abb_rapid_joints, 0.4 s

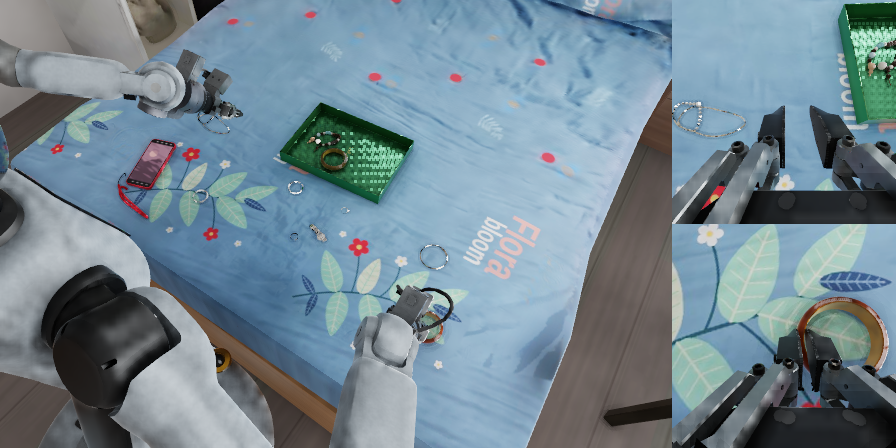R joints -93 19 30 110 79 -27 21, 413 -420 18, 57 0 -82, 0 -100 0, 8. L joints -16 -38 66 -105 -116 17 -56, 599 222 141, 65 1 -76, 2 -100 0, 24. Camera -16 -500 1011, 45 30 -84, 56 -83 0
T_ROB_R: MoveAbsJ [-93.4,18.6,29.8,110.1,79.4,-26.9,20.7], vmax, fine, tool0;
T_ROB_R: g_MoveTo 8.0;
T_ROB_L: MoveAbsJ [-16.1,-37.7,66.0,-104.5,-115.7,16.9,-55.7], vmax, fine, tool0;
T_ROB_L: g_MoveTo 23.6;

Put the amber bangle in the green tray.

T_ROB_R: MoveAbsJ [-101.4,11.6,40.4,115.7,88.8,-26.9,25.1], vmax, fine, tool0;
T_ROB_R: g_MoveTo 0.0;
T_ROB_L: g_MoveTo 23.9;
